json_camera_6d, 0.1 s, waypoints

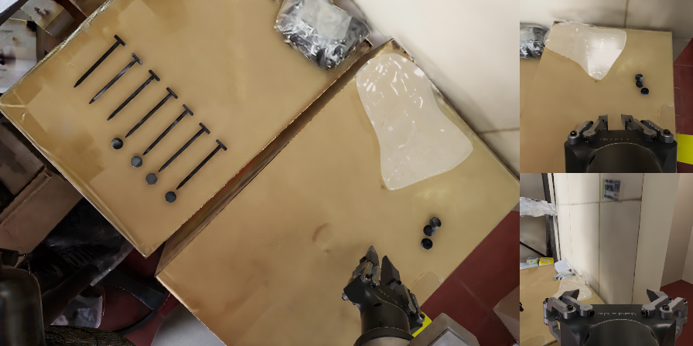R 413 151 589, -28 -94 17, 96 -27 11, 102. L 151 105 669, 16 -40 90, 79 59 13, 22. Camera 729, 12 5 -99
{"right": {"position": [0.413, 0.151, 0.589], "rotation": [0.059, -0.193, -0.980, 0.958, -0.266, 0.110], "gripper": 0.102}, "left": {"position": [0.151, 0.105, 0.669], "rotation": [0.586, -0.697, -0.412, 0.795, 0.593, 0.127], "gripper": 0.022}}

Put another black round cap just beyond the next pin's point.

{"right": {"position": [0.413, 0.151, 0.589], "rotation": [0.059, -0.193, -0.980, 0.958, -0.266, 0.110], "gripper": 0.102}, "left": {"position": [0.195, 0.122, 0.674], "rotation": [0.586, -0.691, -0.424, 0.795, 0.593, 0.132], "gripper": 0.022}}
